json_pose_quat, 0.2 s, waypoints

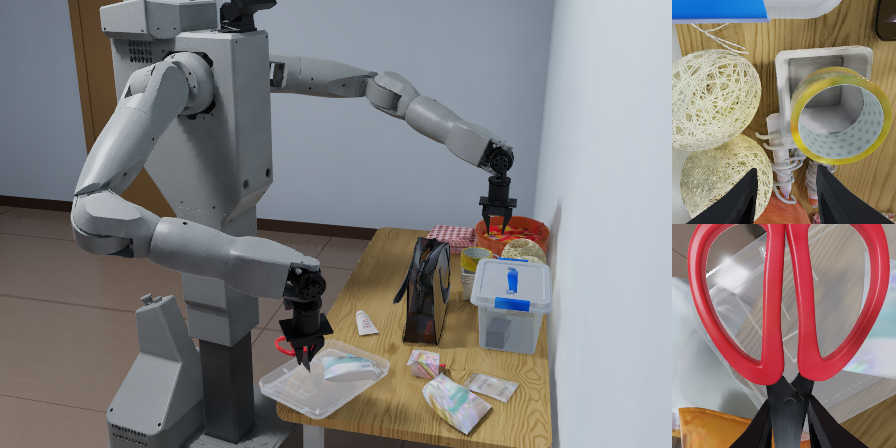R 476 -399 107, -14 15 -98, 72 69 1, 22. L 738 300 204, 0 0 -100, -99 -17 0, 36. Base. Head 0 57. Camera 1085 -1592 907, -38 86 -34, 91 41 0
{"right": {"position": [0.476, -0.399, 0.107], "rotation": [0.094, -0.391, -0.914, -0.044], "gripper": 0.022}, "left": {"position": [0.738, 0.300, 0.204], "rotation": [0.001, 0.764, -0.646, 0.001], "gripper": 0.036}, "base": [0.000, 0.000, 0.000], "head": [0.000, 0.994]}

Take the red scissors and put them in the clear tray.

{"right": {"position": [0.482, -0.406, 0.093], "rotation": [0.089, -0.393, -0.914, -0.044], "gripper": 0.000}, "left": {"position": [0.737, 0.304, 0.191], "rotation": [-0.003, 0.764, -0.645, 0.003]}}
